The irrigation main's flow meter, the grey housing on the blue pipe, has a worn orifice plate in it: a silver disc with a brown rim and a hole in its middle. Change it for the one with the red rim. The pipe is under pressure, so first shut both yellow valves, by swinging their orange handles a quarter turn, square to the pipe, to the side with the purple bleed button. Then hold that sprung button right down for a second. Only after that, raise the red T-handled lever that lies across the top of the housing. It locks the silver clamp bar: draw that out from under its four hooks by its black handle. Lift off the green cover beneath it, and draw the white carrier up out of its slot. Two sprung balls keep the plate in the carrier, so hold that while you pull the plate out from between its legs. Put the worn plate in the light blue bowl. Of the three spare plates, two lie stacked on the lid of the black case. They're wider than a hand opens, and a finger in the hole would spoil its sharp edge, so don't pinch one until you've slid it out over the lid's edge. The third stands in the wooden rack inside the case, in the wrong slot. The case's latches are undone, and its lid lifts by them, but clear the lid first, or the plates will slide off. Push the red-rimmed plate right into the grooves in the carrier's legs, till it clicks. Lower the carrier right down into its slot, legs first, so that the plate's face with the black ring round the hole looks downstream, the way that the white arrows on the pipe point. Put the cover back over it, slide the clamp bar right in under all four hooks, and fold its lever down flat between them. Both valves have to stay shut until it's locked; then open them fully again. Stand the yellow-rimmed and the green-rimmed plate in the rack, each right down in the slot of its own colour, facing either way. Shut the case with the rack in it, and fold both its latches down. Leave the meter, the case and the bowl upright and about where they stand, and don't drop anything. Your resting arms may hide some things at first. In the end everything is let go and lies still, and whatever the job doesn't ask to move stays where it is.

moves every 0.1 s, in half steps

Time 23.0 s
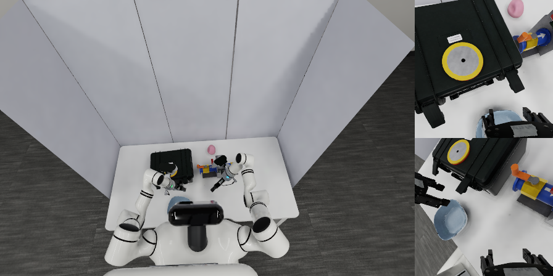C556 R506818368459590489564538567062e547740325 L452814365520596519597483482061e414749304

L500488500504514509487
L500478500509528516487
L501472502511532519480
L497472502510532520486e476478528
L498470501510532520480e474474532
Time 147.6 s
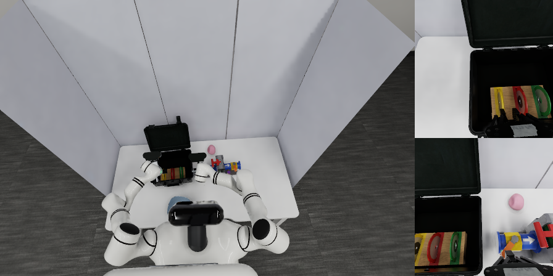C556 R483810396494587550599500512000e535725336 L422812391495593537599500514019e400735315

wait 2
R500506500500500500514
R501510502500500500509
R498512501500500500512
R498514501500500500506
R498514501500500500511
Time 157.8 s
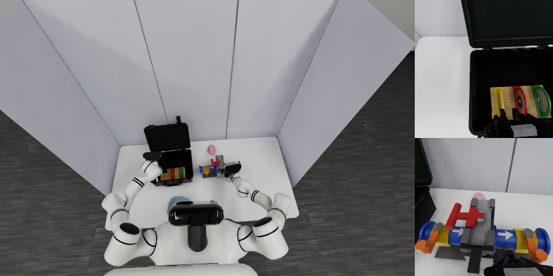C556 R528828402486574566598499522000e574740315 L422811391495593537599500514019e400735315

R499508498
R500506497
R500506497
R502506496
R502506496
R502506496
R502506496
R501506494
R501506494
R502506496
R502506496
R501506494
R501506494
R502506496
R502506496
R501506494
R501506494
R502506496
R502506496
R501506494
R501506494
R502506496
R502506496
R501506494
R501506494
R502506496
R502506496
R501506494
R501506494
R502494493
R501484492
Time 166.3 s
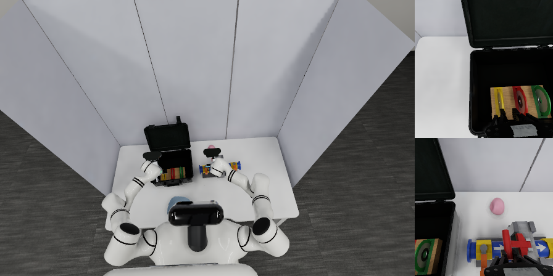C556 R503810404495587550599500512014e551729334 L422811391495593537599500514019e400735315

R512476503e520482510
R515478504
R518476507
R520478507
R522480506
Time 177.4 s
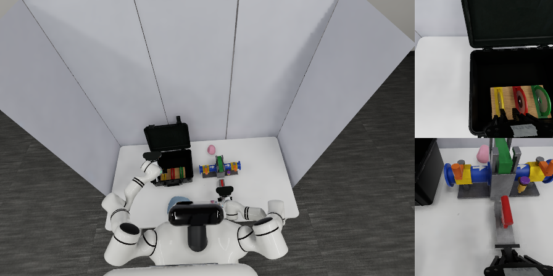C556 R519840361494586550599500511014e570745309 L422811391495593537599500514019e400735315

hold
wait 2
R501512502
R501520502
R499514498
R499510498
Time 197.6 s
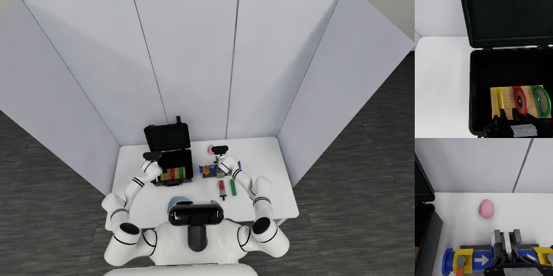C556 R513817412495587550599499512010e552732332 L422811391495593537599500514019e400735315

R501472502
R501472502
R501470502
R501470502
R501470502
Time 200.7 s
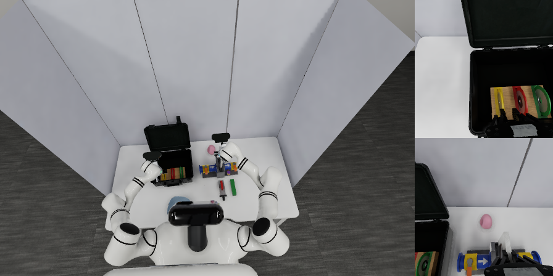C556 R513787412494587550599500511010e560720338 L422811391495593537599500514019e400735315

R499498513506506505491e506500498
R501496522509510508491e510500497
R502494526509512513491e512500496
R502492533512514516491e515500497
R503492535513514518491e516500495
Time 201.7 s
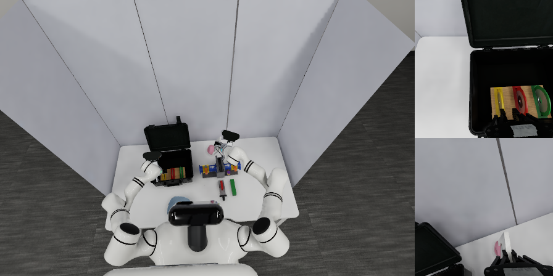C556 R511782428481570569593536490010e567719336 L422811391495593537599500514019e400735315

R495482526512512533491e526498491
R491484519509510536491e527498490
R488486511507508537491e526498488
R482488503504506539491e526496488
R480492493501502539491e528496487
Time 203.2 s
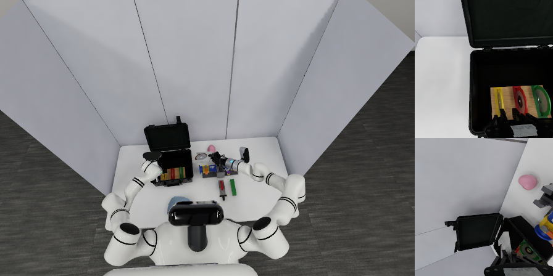C556 R496782402426544551520587454010e586715326 L422811391495593537599500514019e400735315

R500514418465494526491e521494485
R499512417467492522491e518494484
R501510420467494519491e517494485
R503508423469494515491e515494487
R504504428469494515491e513496488
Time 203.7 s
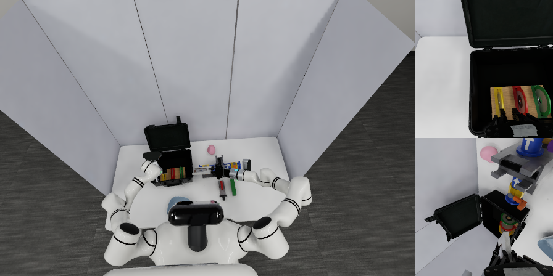C556 R496785381416543533508571430010e590714323 L422811391495593537599500514019e400735315

R506504436472494513491e510496490
R505504446477494509491e508498491
R506502458483496507491e507498492
R505502469488498507491e505498494
R504500482492500503491e505498496
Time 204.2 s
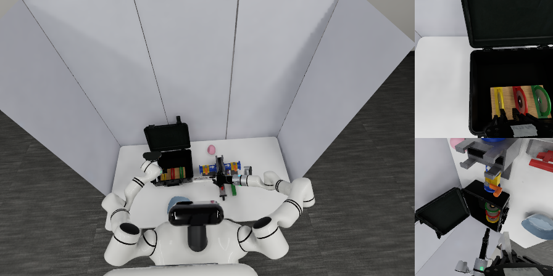C556 R497786370412541523507558419010e592713321 L422811391495593537599500514019e400735315

R501498494e503498498
hold
hold
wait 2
L504506492498498497500e499504496
L518518474492492486500e501508492
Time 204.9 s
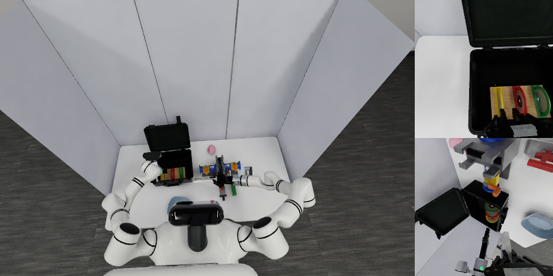C556 R497786369412541523506558419010e592713321 L423812390497593536599498516019e400735314

L538532447483484473500e501516484
L560538426474478462500e505522479
L582534413468472449500e507526472
L601520408463468440500e508528467
L615500410463464433500e508530464
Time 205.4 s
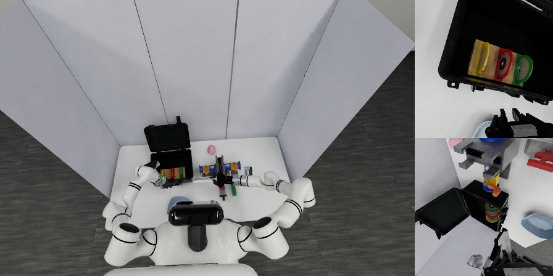C556 R497786369412541522506558419010e592713321 L443818371532594514583465543019e401741308

L623472425464462427500e509532459
L617444444466462423500e512530459
L604420469470462422500e515528459
L583404489474462425500e515526459
L560398503479466431500e514522462
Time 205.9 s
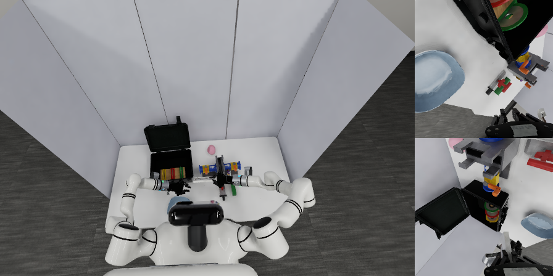C556 R497786369412541522506558419010e592713321 L469800362582556513529441575019e404748298

L533402515486470441500e514518468
L514412519491472450500e513516471
L503434518493478463500e509512476
L498462511496488478500e506506488
L498486504498496491500e502502496
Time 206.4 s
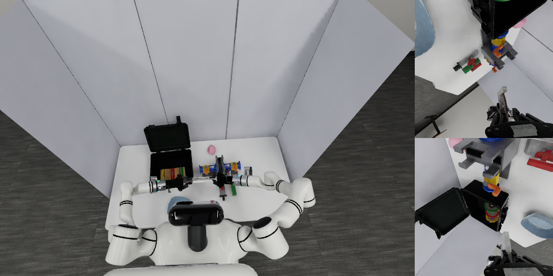C556 R497786369412541522506558419010e592713321 L472783366592528527494442581019e406751293

hold
hold
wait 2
L511498502500502497500
L522498503501502494500
L530496503
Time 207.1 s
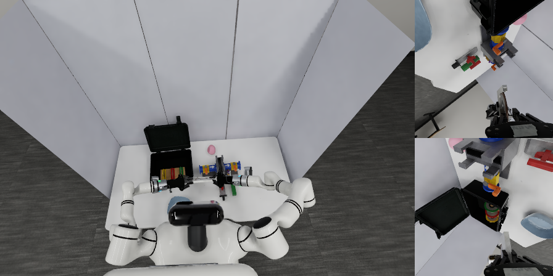C556 R497786369412541522506558419010e592713321 L474783366593526526493442581019e407751294

L528498504500502497500
L528498504
L530498503
L526498501e496500498
L518500501e489498498
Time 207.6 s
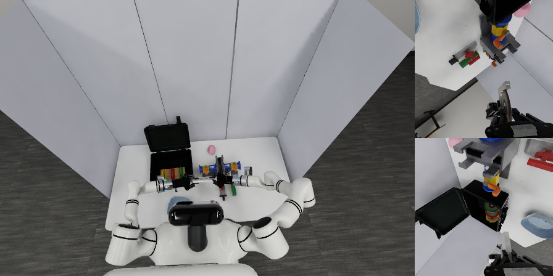C556 R497786369412541522506558419010e592713321 L481782366594524525493442581019e409752294

L504500502
hold
L498500501500500500480
L498502501500500500480
L500500503500500500491
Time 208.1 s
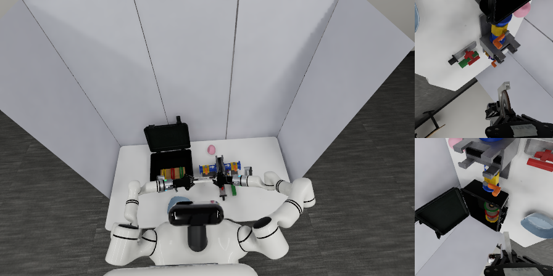C556 R497786369412541522506558419010e592713321 L482782367594524525493442581003e409751294

hold
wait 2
L490500500
L479502498
L472502498
R504502502 L468502501
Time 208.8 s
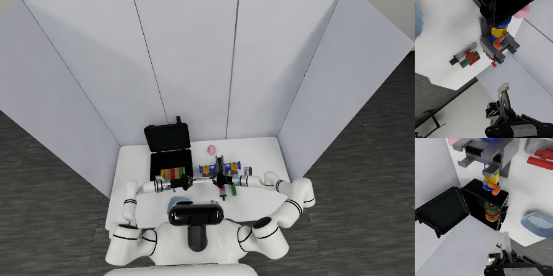C556 R497786369411541522506558419010e592713321 L478782366594524524494442581003e407751294

R504502502 L470502502
R504502502 L470502502
L471502501
L473502500
L484500499
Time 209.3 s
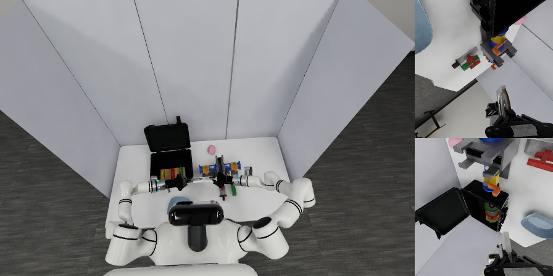C556 R497786369412541522506558419010e592713321 L471783366594524525493442581003e404749295

L484500499
L483500500e483492500
L483500500
L484500499
L486500498
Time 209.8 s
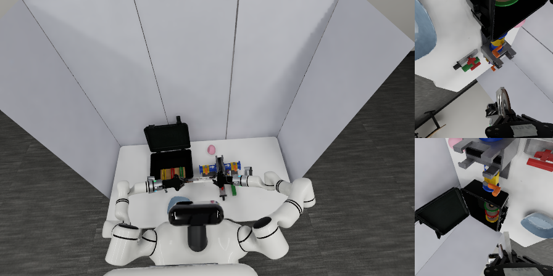C556 R497786369412541522506558419010e592713321 L467783366594525525493442581003e401748296

L487498499
L487498499
L490498500
L490498500
L490498500
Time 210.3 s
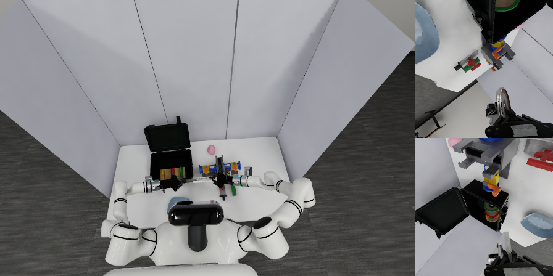C556 R497786369412541522506558419010e592713321 L465783366594525525493442582003e400747296

L491498502
L493498500
L493498500
L494498499
L496498501
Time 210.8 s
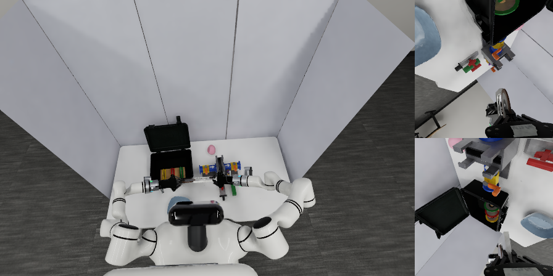C556 R497786369412541522506558419010e592713321 L463784365594525525493442582003e399746297

L496498501
L496498501
L496496501
L494498499
L494498499
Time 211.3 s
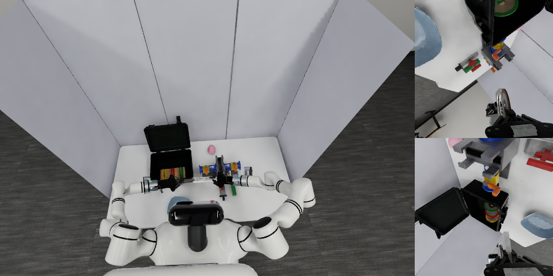C556 R497786369412541522506558419010e592713321 L462784365594525525493442582003e398746297

L496498501
L494498502
L494498502
L496498501
L496496501
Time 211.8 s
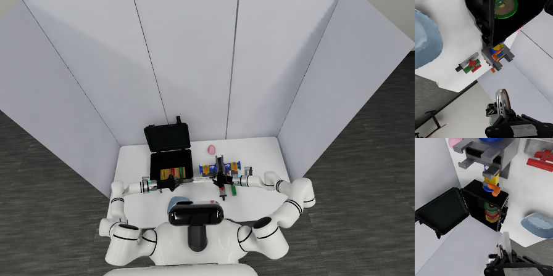C556 R497786369412541522506558419010e592713321 L461784365594525525493443582003e398745297

L497496500
hold
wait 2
L498512494506504508498e496500495
L489548478518514529498e486496491
L472592456533530555497e473490483
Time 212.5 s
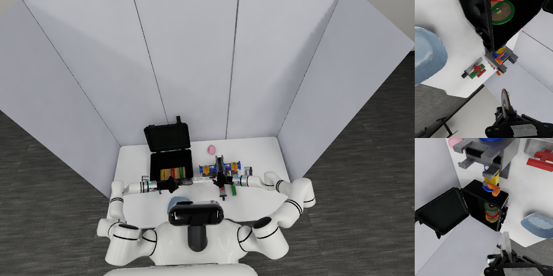C556 R497786369412541522506558419010e592713321 L459790362591536520509434575003e396744296

L453618440545544571498e463484477
L439622431553556575498e460480472
L432610428552564571498e462478471
L437588434545564559498e465478476
L451562449536556543498e473482480
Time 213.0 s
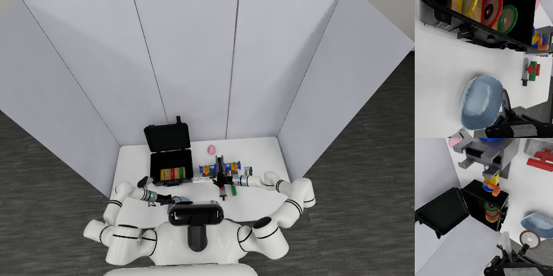C556 R497786369412541522506558419010e592713321 L445817345562578505576438518003e387740290

L469534468522534523498e483488487
L487512489509514508498e492494493
L496504498
hold
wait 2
L498512501
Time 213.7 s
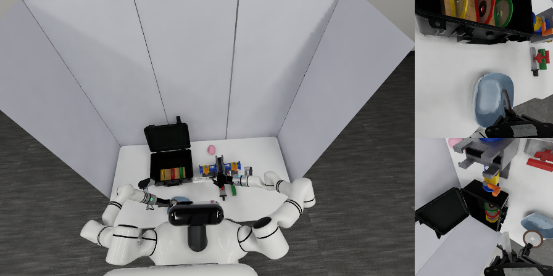C556 R497786369412541522506558419010e592713321 L442820342557582504582443506003e385739289

L498522501
L500526503
L500528503
L501528502
L503526500
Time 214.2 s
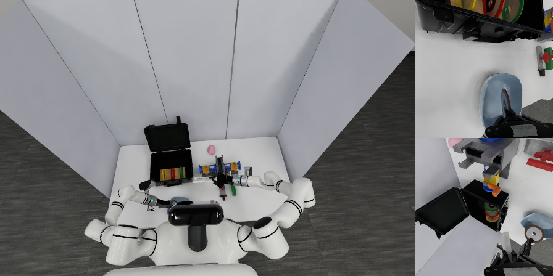C556 R497786369412541522506558419010e592713321 L441827342557582504582443506003e388741290

L503526500
L501526502
L503516500
L503510500
L503512500
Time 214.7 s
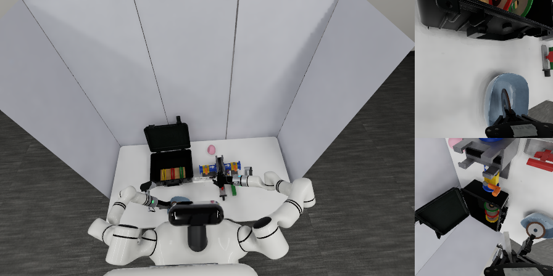C556 R497786369412541522506558419010e592713321 L441832342557582504582443506003e390742291

L503508500
L503502500
L501500502500498500518
L501500502500498500518
L500502500500500500513
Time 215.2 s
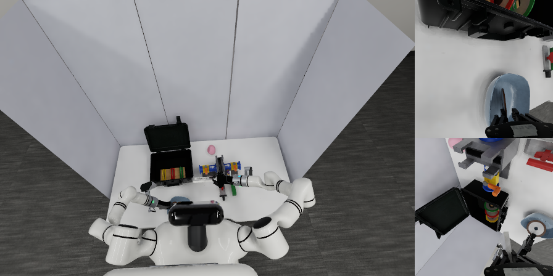C556 R497786369412541522506558419010e592713321 L441832343557582504582443506018e390742291

hold
hold
hold
hold
L496490501
L490482500
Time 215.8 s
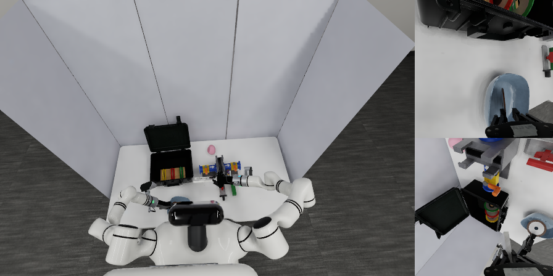C556 R497786369412541522506558419010e592713321 L441831343557582504582443506019e390742291

L482480499
L480480497
L482478499
L482480499
L482480499
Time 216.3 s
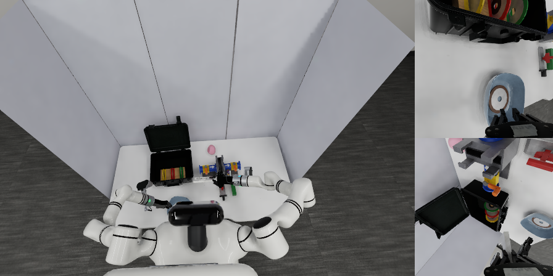C556 R497786369412541522506558419010e592713321 L438826342557582504582443506019e387740290

L482480499
L487488499
L494496499
hold
hold
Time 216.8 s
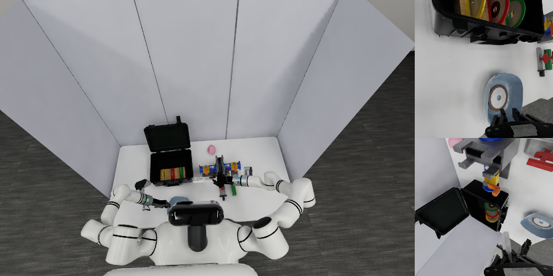C556 R497786369412541522506558419010e592713321 L436824342557582504582443506019e385739290

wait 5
L500502503e501500502
L500504510498502507500e506500515
L501508524497504517500e511500532
L502510540499504523500e519500546
L500510554500504527500e527498557
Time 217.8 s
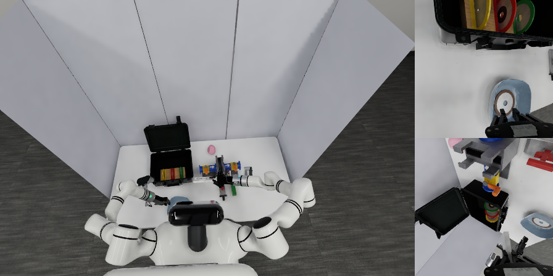C556 R497786369412541522506558419010e592713321 L435826348546589502588454508019e388738296

L496504570504504532500e534496567
L497494587510502537500e538492569
L496482602516498538500e544488570
L502466615522496536500e548484569
L506454620526494535500e550480565
